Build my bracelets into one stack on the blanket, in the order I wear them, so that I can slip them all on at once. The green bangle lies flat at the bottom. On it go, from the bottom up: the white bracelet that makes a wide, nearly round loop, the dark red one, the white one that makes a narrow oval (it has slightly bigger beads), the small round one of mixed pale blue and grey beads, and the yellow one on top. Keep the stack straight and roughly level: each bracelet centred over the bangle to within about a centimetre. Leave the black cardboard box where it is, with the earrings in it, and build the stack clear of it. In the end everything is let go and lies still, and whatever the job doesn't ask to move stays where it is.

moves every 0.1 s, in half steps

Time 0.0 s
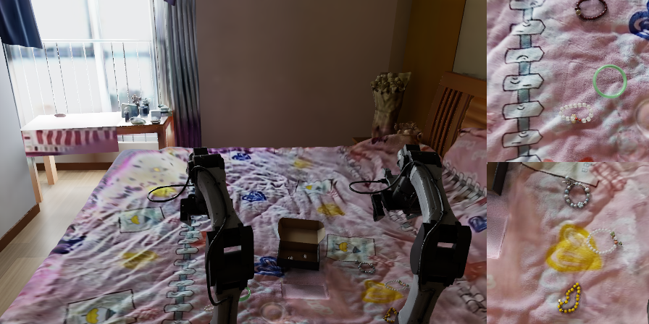C521 R610644504495588547599500512098 L476643496495589546600502507098

L505516503496500499495
L512530507494500500495
L518554512487500499500
L523566517485500498500
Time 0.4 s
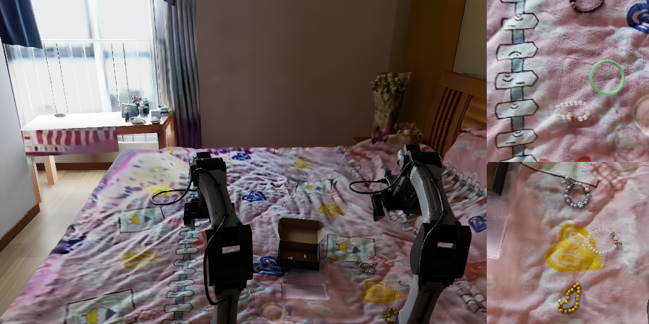C521 R610644504495588547599500512098 L478649497497590543600501505094

L523574517483498496500
L525576516481496497500
L525576516481496499500
L525574516483496498500
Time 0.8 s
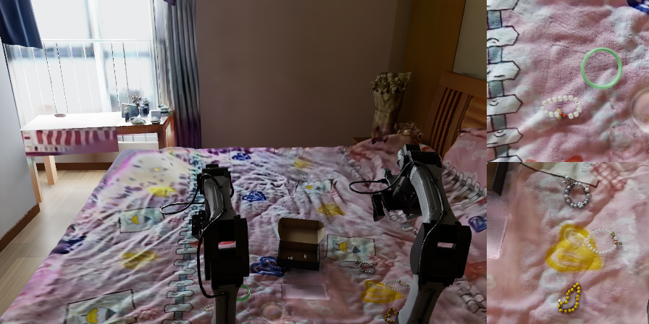C521 R610644504495588547599500512098 L482660500499594534600500504094

L524574514483496498500
L524574514481496499500
L525576516481496499500
L525578516481498499500
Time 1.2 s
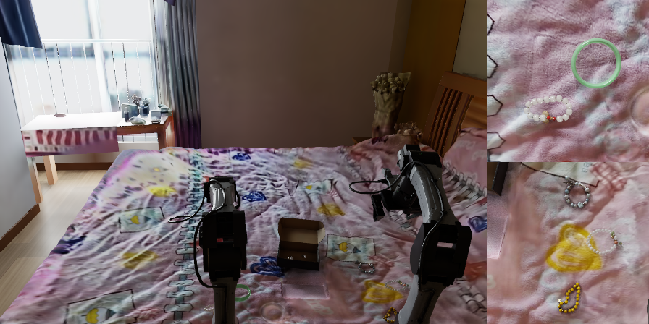C521 R610644504495588547599500512098 L487674503500597523600499504094

L524578514481498499500
L526576514481498499500
L526576514483498498500
L526576514483498498500
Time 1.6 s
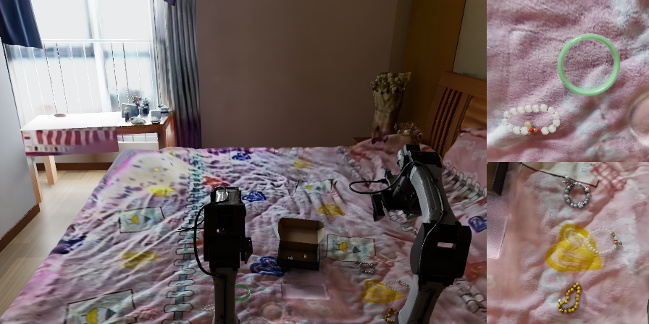C521 R610644504495588547599500512098 L491687506501599513600498504094

L526572512483498498500
L523562509483498498500
L520552507487498497500
L514532505493498498500
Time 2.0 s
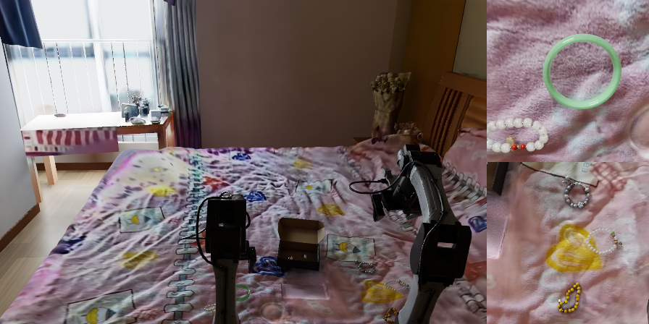C521 R610644504495588547599500512098 L494696508502600504600498504094

L514528505493498498500
L513526503493498498500
L514530505493498498500
L514524507
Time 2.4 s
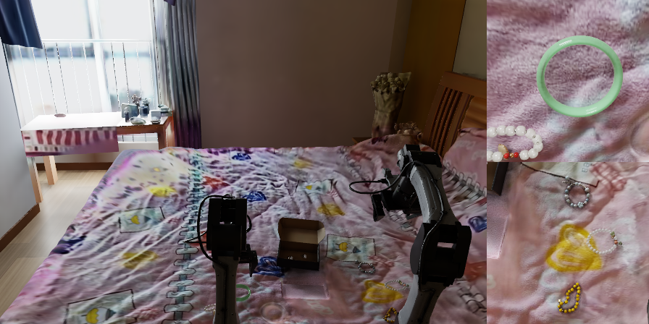C521 R610644504495588547599500512098 L495700508501600501600498505094

L514520505495500497500
L513520503
L514522505
L514518507497500497500
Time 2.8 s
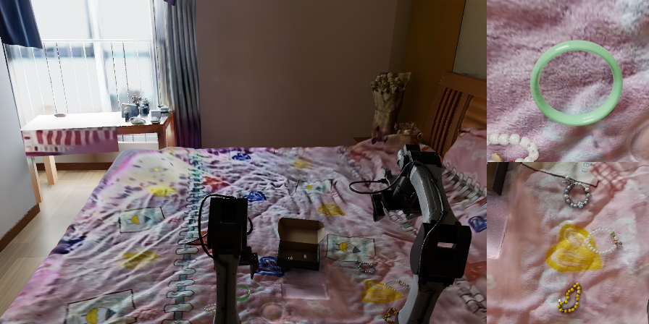C521 R610644504495588547599500512098 L496703509501600499600499505094

L511514503
L509510502
L509504504
L509502504
L509502504
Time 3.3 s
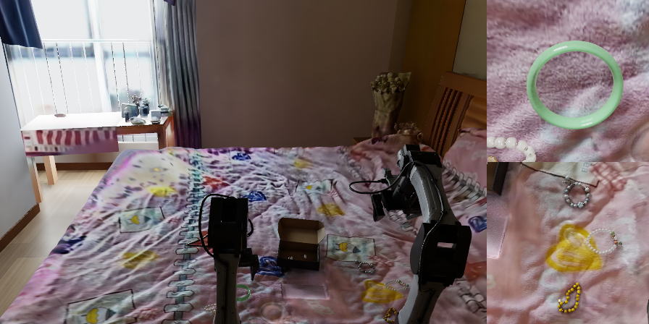C521 R610644504495588547599500512098 L497704509501600498600499505094

L507500504
L505500503
L503498503
L503498503
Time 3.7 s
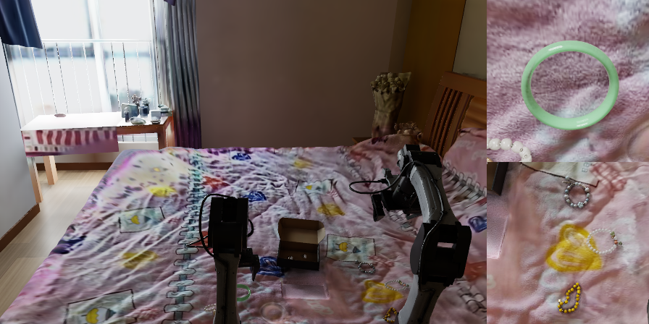C521 R610644504495588547599500512098 L497705508503600497600497505094

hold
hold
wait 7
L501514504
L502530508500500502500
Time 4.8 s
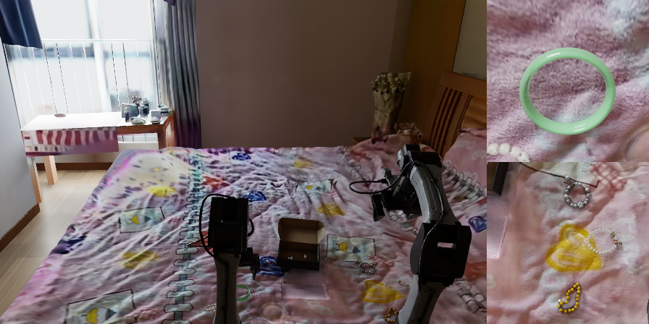C521 R610644504495588547599500511098 L498705510503600499600497505094

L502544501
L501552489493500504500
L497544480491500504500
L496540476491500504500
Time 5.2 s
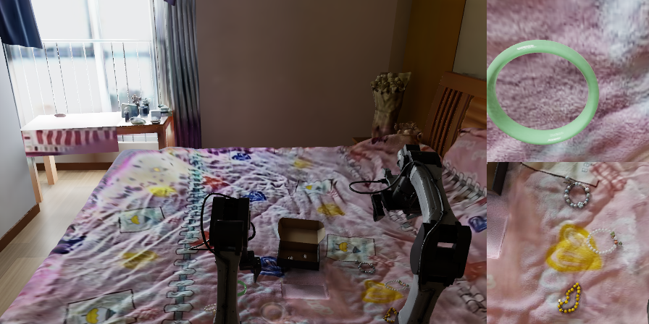C521 R610644504495588547599500511098 L499710513503600501600497505094

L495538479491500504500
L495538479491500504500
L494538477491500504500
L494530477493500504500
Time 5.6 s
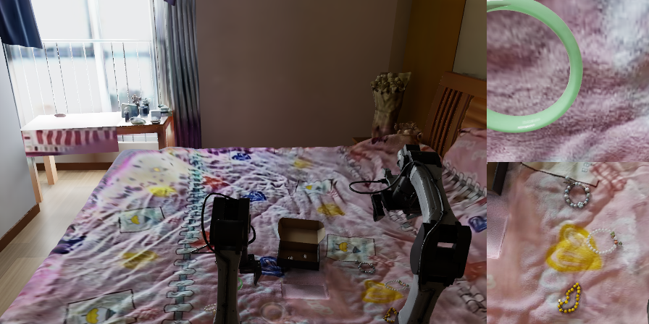C521 R610644504495588547599500511098 L499713513503600501600497504094

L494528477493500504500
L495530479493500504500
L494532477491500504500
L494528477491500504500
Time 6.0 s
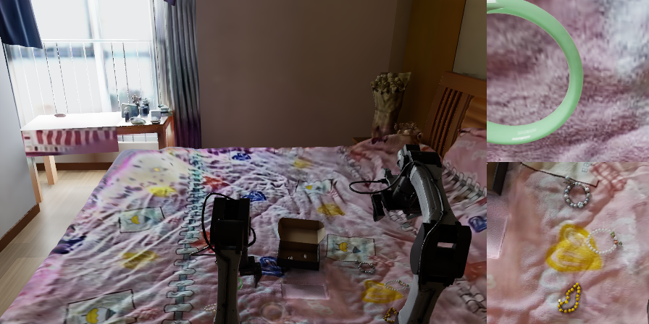C521 R610644504495588547599500511098 L499715513503600502600497504094

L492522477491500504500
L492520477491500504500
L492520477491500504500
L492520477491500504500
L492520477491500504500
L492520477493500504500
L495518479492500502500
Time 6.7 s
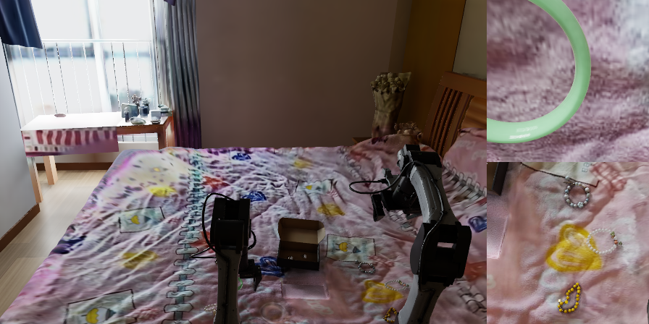C521 R610644504495588547599500511098 L499718511502600498600498504094

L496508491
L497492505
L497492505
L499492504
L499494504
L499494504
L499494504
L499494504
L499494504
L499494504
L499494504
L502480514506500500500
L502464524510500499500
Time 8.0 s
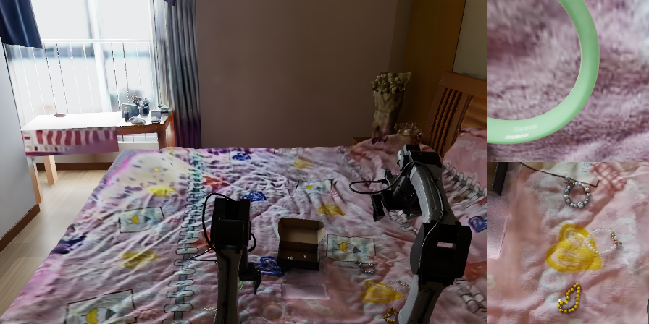C521 R610644504495588547599500511098 L499719510501600497600499504094

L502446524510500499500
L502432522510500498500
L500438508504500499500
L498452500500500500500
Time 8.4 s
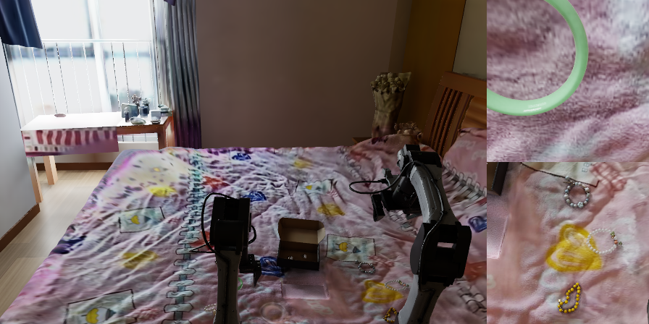C521 R610644504495588547599500511098 L499711511501600498600499504094

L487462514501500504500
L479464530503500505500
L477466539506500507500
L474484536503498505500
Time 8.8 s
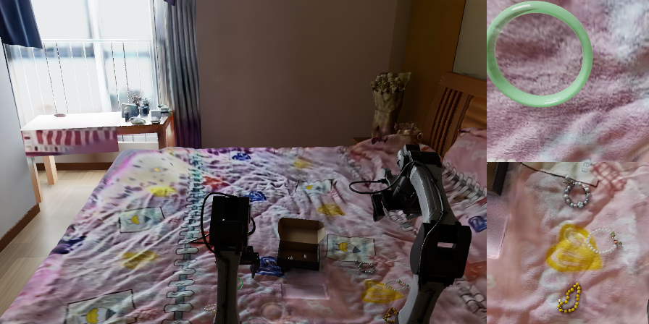C521 R610644504495588547599500511098 L497705515498600500600502504094

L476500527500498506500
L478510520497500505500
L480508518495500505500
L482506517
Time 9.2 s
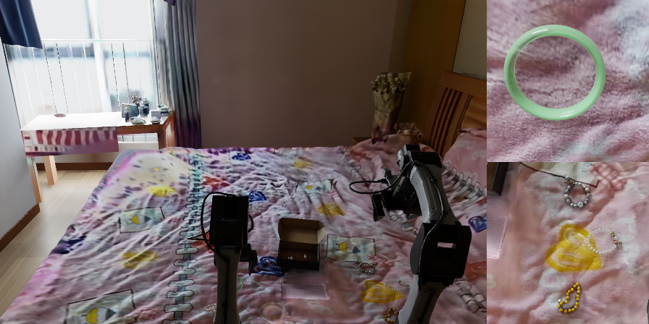C521 R610644504495588547599500511098 L494705517496600501600504505094

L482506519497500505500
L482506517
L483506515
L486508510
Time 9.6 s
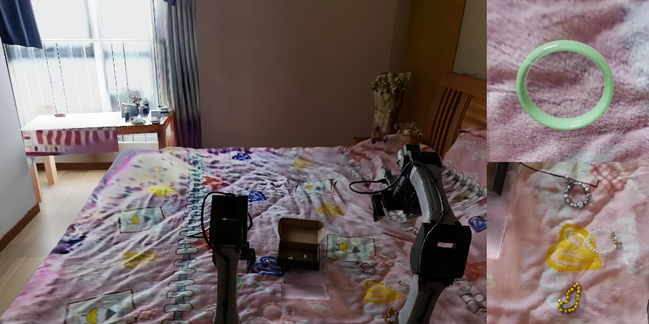C521 R610644504495588547599500511098 L493705520494600501600506504094

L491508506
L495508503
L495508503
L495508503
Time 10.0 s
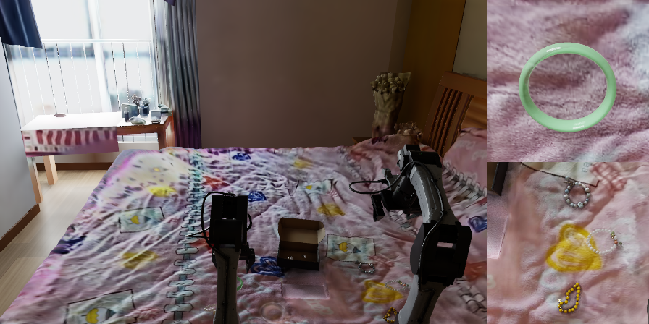C521 R610644504495588547599500511098 L492705520493600501600506504094

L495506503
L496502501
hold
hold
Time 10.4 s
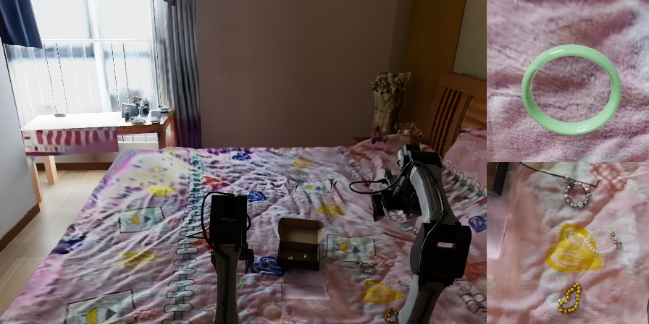C521 R610644504495588547599500511098 L491706520493600500600507504094

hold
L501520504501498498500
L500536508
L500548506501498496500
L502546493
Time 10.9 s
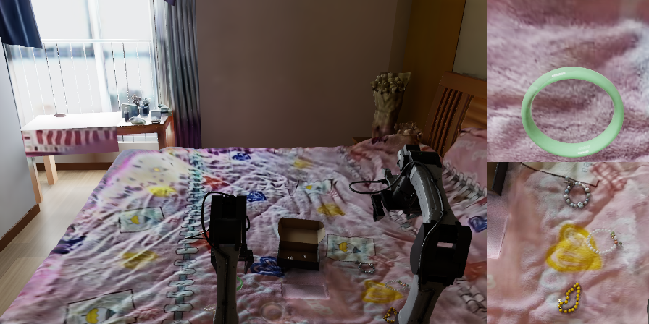C521 R610644504495588547599500511098 L491708523494600503600506505094

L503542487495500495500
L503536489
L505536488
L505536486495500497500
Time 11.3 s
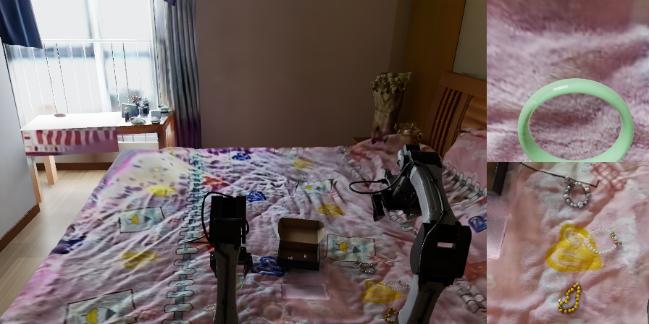C521 R610644504495588547599500511098 L490713524493600503600506505094

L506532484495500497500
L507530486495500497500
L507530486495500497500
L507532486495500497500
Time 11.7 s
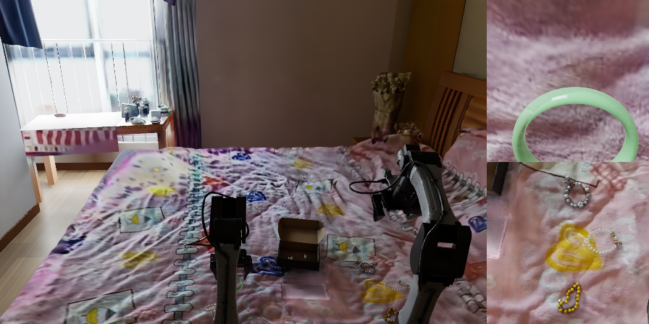C521 R610644504495588547599500511098 L490715524493600503600506505094

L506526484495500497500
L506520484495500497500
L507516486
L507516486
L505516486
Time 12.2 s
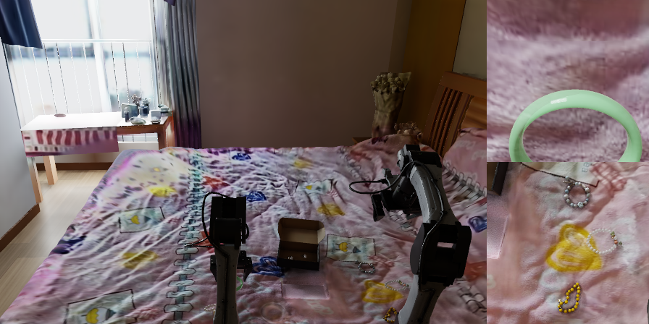C521 R610644504495588547599500511098 L490716524493600502600506505094

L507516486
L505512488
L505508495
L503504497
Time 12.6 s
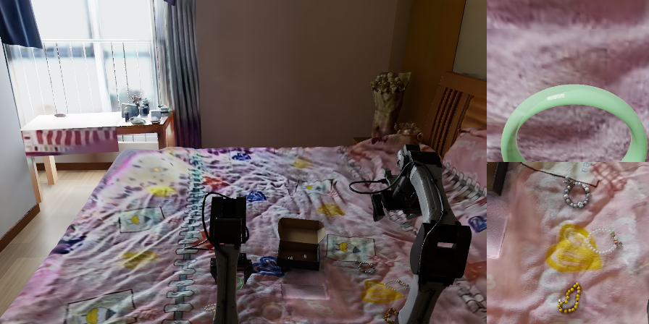C521 R610644504495588547599500511098 L491718522494600501600506505094

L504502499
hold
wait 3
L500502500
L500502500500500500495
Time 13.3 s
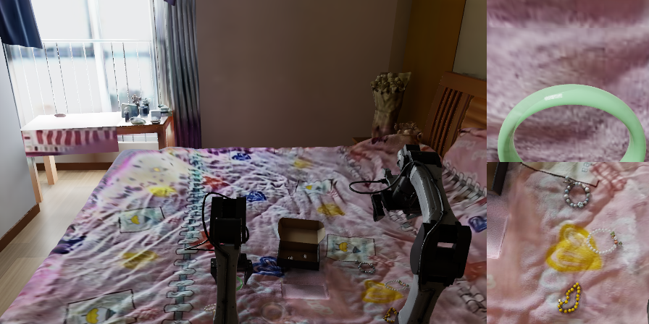C521 R610644504495588547599500511098 L491718522495600501600505505094

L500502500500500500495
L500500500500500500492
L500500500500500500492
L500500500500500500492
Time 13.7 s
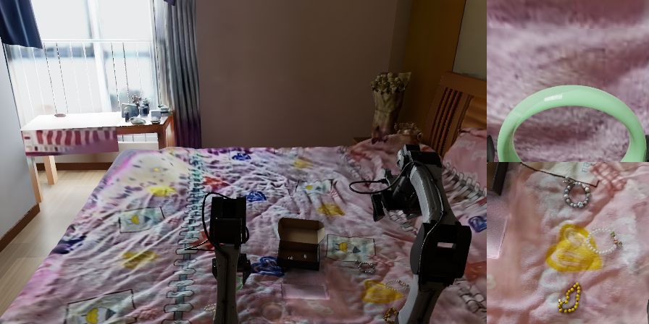C521 R610644504495588547599500511098 L491718522495600501600505505083

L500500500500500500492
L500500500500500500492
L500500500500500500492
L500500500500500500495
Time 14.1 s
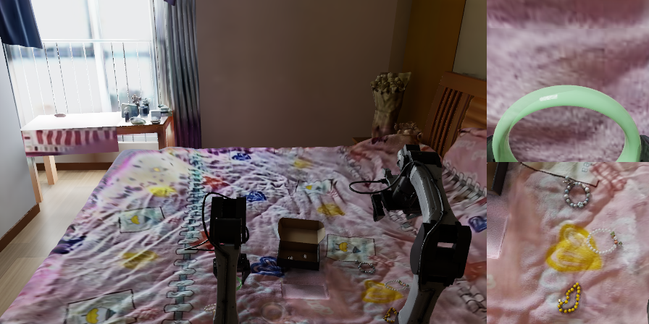C521 R610644504495588547599500511098 L491718522495600501600505505077

L500500500500500500495
R505516503496498499495 L500484508502500500506
R508530508493494496495 L501468518506500500500
R516554513486488493492 L501450520508500500500
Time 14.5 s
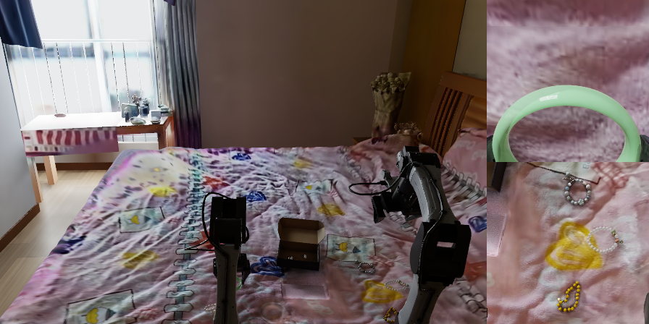C521 R610646504494589545599500513093 L491718522495600500600505505077

R523568517483486490492 L502434522508500500500
R527576518481484488493 L512438505506500500500
R527576516480482487500 L521444495504500499500
R529574515480480487500 L537436484506500499500
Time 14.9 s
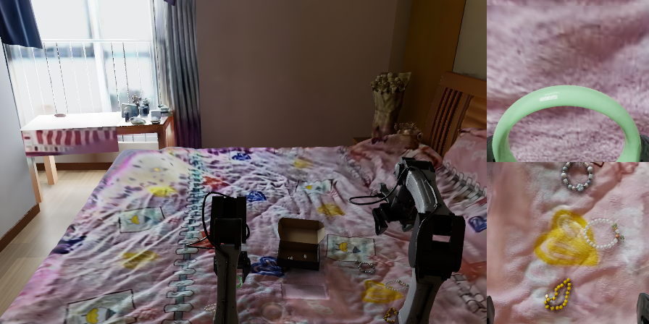C521 R613659507495594534598498521086 L492715520495600495600505505077

R531574515480480487500 L554426484510500499500
R531574515481480488500 L565428481514498498500
R531576515479480489500 L569440472512496497500
R531576515479480491500 L569454464506496499500
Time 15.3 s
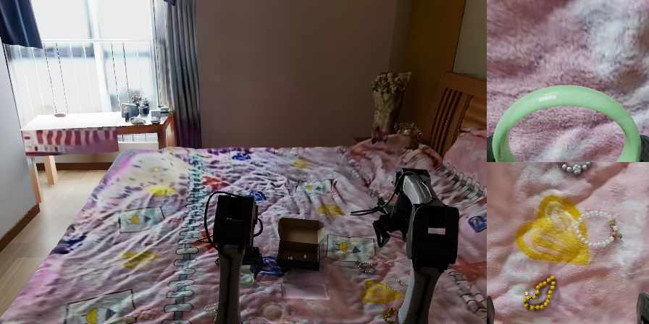C521 R617671510497597523595496530086 L502708516495600498600505503077

R531576515479480491500 L571460461503494497500
R530576513479480491500 L571462461505494497500
R530576513479478491500 L571460461507494496500
R530578511479478491500 L571460461507494496500
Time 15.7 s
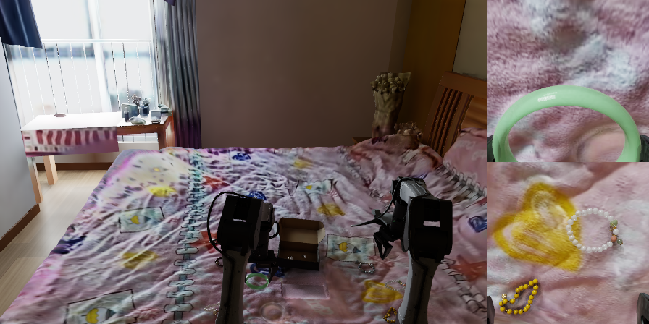C521 R621683513498599511592497540086 L514706509495600497600505502077

R530578511477478491500 L571460461505492497500
R530578511478480493500 L568462460505492497500
R532576512478480493500 L568462460505492497500
R533574514478480495500 L568462460505492497500
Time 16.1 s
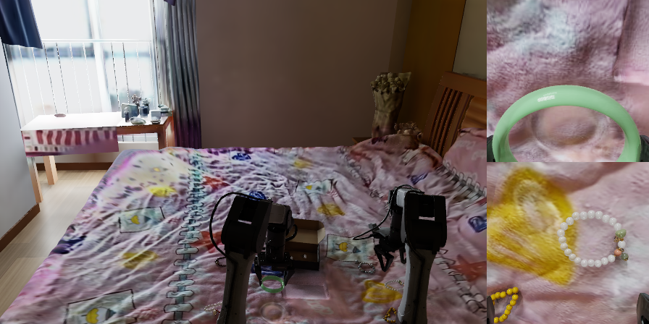C521 R624697515499600497587502549086 L526704503495600497600505502077

R533570516480478495500 L568460460505492497500
R527540518491484496500 L569460462507492494500
R521510519501490496500 L572456465509492494500
R515490519507494496500 L549458481509492494500
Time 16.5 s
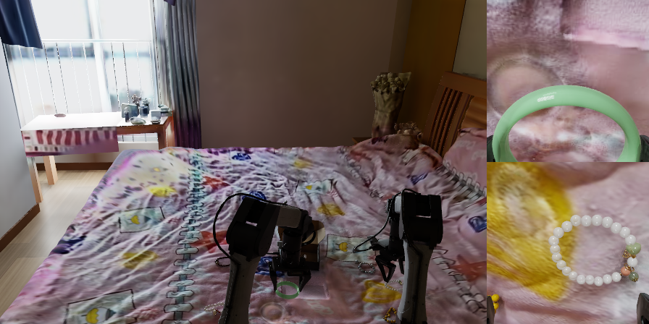C521 R626705515500599488584507554086 L537703495494600495600506502077

R513488519507496496500 L546456486509492494500
R512488515505498497500 L547454492511494493500
R512488515505498497500 L551456489511496493500
R509494512 L538462494509496494500
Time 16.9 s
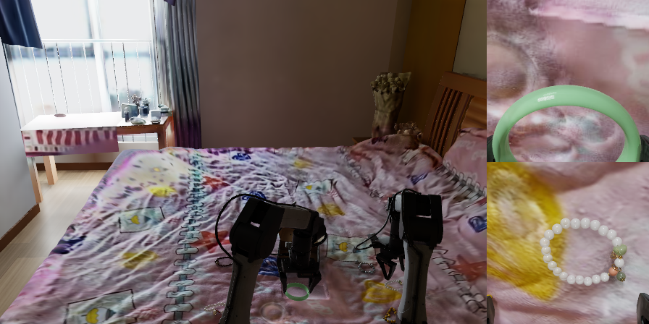C521 R627704517501600491583505556086 L543701491495600496600505503077

R505498505 L531464498509496494500
L529466499507496494500
L530466496507498494500
L528468497507498494500
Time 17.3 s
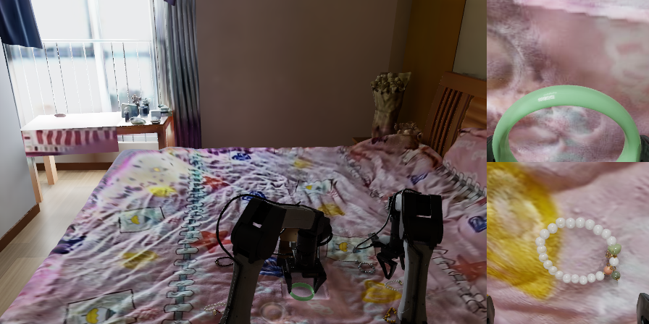C521 R628704517501600491583504556086 L546700490496600496600504504077

L526472497507498494500
L526472497507498496500
L527472499505498497500
L525472500505498495500
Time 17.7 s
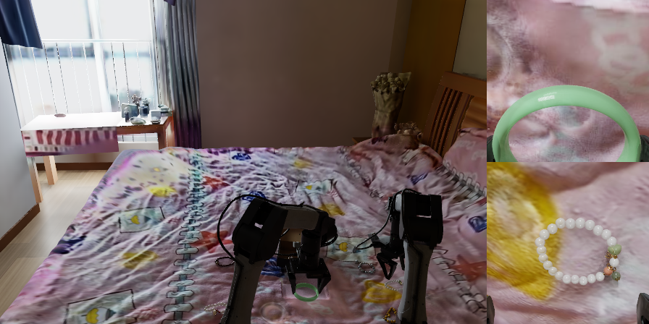C521 R628704517501600491583504556086 L549699488496600497600504504077

L517476504505498497500
L511480503
L512480505
L510480506
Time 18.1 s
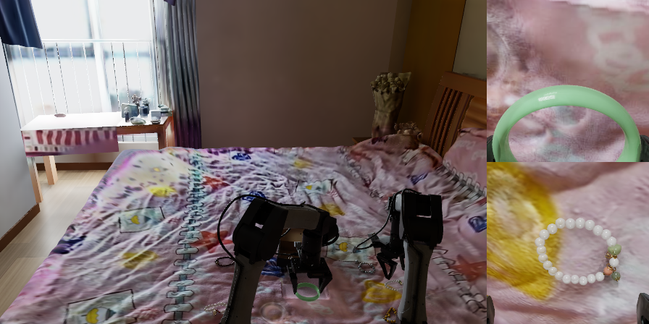C521 R628704517501600491583504556086 L550699488497600497600504505077

L510480506
L510482506
L508486506
L505490503
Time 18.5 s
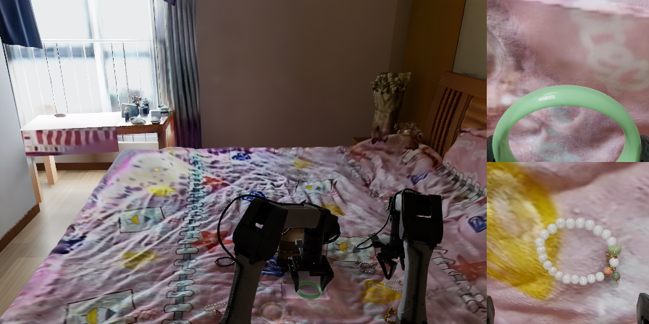C521 R628704517501600491583504556086 L551697489498600498600502505077

L502494501
L500496500
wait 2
L507516513500500498500
L517534525498498499500
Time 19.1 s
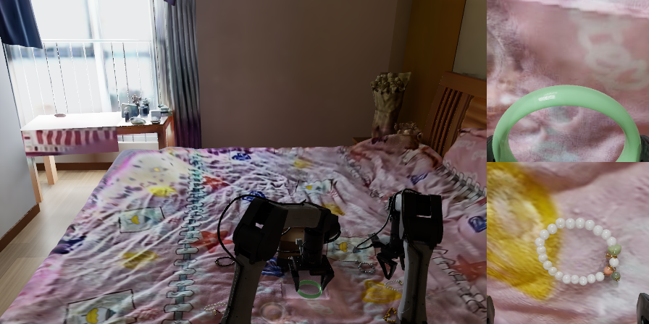C521 R628704517501600491583504556086 L552697489498600499600502505077

L522552529494500500500
L523564531494500500500
R507520502 L515560525494500500500
R509536504500502500500 L510550522
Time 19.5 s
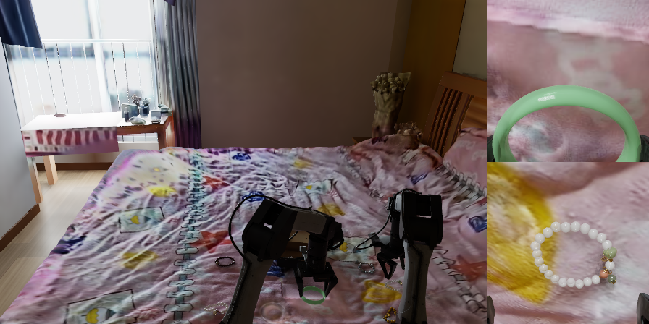C521 R629705519502600493583502556086 L556706493497600496600503505077

R510546498 L505540519496500499500
R504542484494502500500 L502530516
R498542478492500500500 L500530515
R496538478492500502500 L499530513
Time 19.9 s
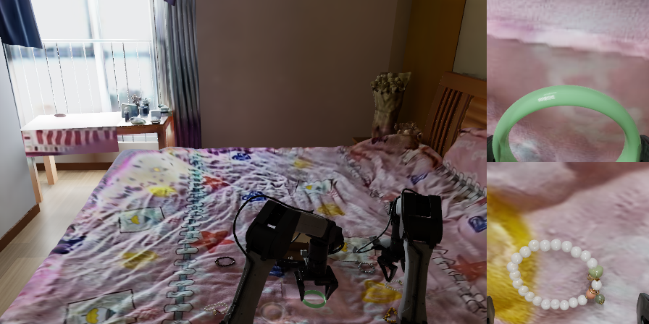C521 R630709521503600495584500555086 L557710494497600495600503505077

R496538478490500502500 L497530511
R496536476490500502500 L493532506
R494532477490500502500 L490530502
R494530477492500502500 L488532501
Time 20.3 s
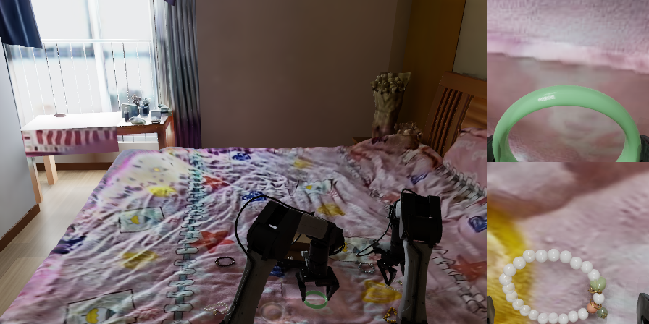C521 R630713521503600494584501555086 L558712496498600497600502505077

R495530479492500502500 L487536499
R495530479492500502500 L485538498494500501500
R494526477492500502500 L482534494493500504500
R494522477492500502500 L482528494493500504500
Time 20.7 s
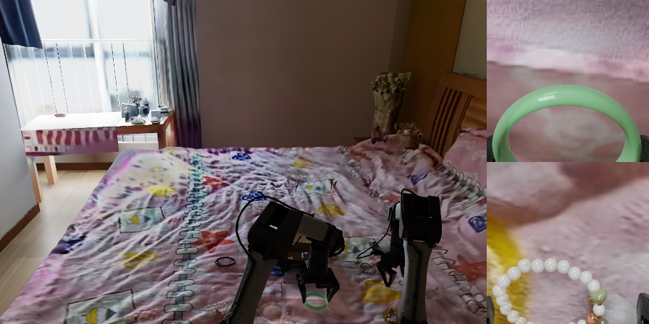C521 R631715521503600494584501555086 L559714496499600497600501506077

R494518477492500502500 L483524496493500504500
R494516477492500502500 L484522496495500503500
R494516477492500502500 L484522496494500501500
R494516477492500502500 L484520496494500501500
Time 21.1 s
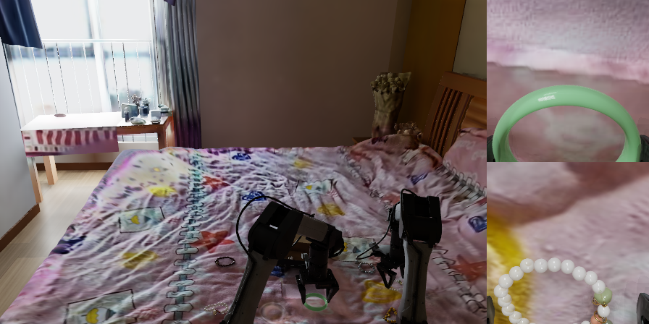C521 R630716520502600493584502555086 L558715496499600496600501506077

R496512483494500501500 L486518495
R498506490 L491512498
R499502496 L498506499
hold
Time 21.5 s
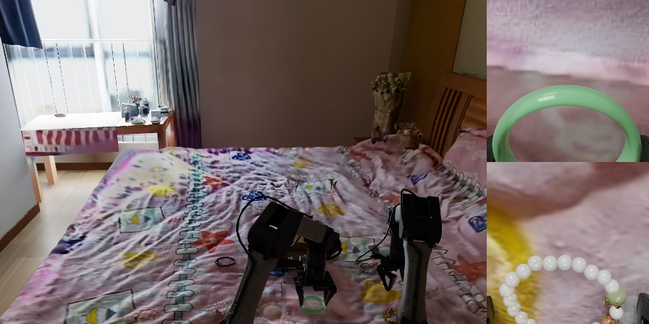C521 R630717518502600491584503554086 L557717495498600494600502505077

hold
hold
R500500498498500500495 L498500500500500502518
R500500498498500500495 L500500500500500500518
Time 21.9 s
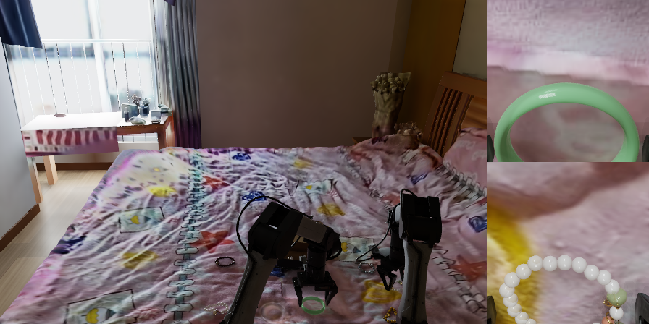C521 R630717518502600491584503554082 L557717495498600494600502505089

R500500500500500500492 L500500500500500500510
R500500502500500500492
R500498500500500500492
R500498500500500500492
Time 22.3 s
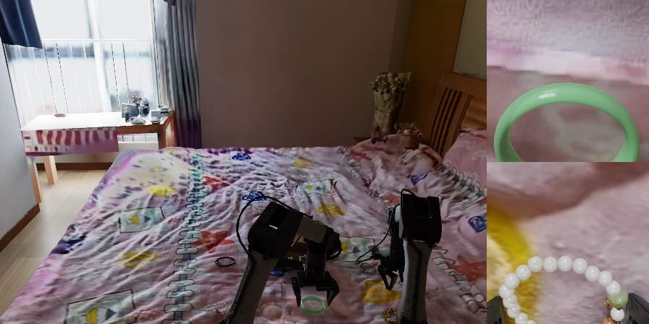C521 R630717518502600491584503554071 L557717495498600494600502505094

R500498502500500500492
R500498502502500500492
R500498502502500500492
R500498502500500500495
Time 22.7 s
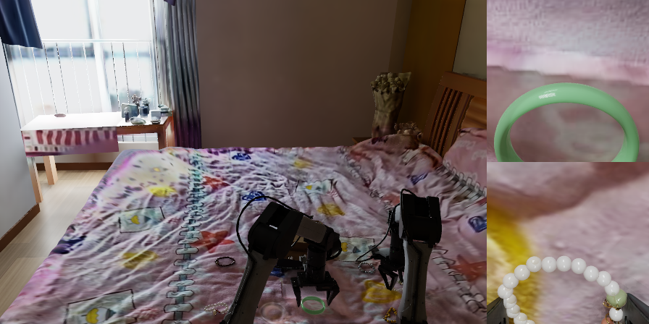C521 R630717518502600491584503554068 L557717495498600494600502505094

R500498500500500500495
R500498502502500500506
hold
hold
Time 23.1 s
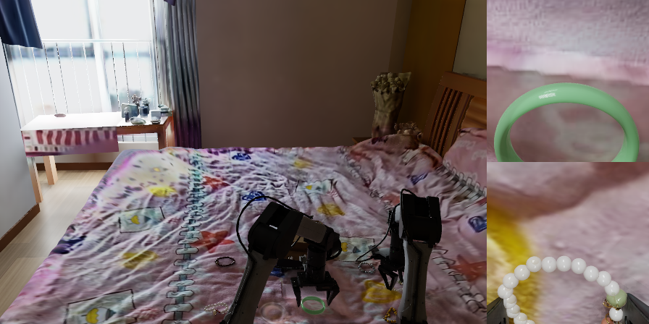C521 R630717518502600491584503554068 L557717495498600494600502505094

hold
R502484510504500499500 L506486507504500499500
R505470519506500499500 L512470514505500497500
R505452521508500498500 L512452514505500497500
R506438523510500498500 L512436515507500494500
R490446509508506498500 L496446517505498497505
